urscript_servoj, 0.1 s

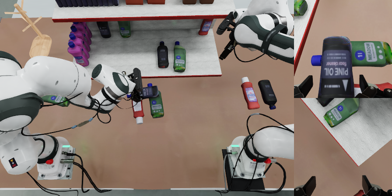R joints 7 -18 9 -136 6 120 -38, 437 -378 302, 4 5 -100, 79 -62 0, 88. L joints -59 17 -1 -133 -94 169 115, 318 46 88, 7 -53 -84, -99 -12 -1, 88. Camera -94 15 1044, 36 0 -93, 0 -100 0
servoj([0.1269, -0.3205, 0.1608, -2.3668, 0.1114, 2.0961, -0.6672]) # right
rq_move(1) # right
servoj([-1.0288, 0.2927, -0.0222, -2.3246, -1.6451, 2.9532, 2.0041]) # left
rq_move(1) # left

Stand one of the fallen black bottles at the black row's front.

servoj([0.1700, -0.2351, 0.1416, -2.3583, 0.1582, 2.1999, -0.9024]) # right
servoj([-1.0444, 0.3861, -0.0260, -2.2455, -1.6948, 2.9977, 2.0359]) # left
rq_move(0) # left
